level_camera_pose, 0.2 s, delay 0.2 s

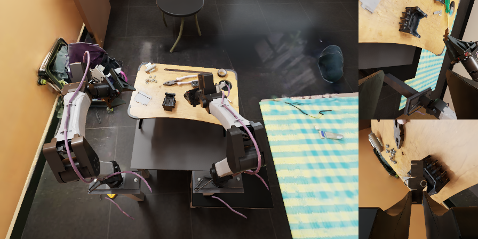R 55 762 530, -23 72 65, 28 69 -66, 16. L -211 682 474, 56 61 56, 60 -76 23, 87. Camera 892, 2 89 46, 100 -2 0
R514691382477572565528569434016 L447671368556561556560424523087

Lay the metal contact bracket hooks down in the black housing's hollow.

R497680377431536564509591459000 L468678372573527563508406532087
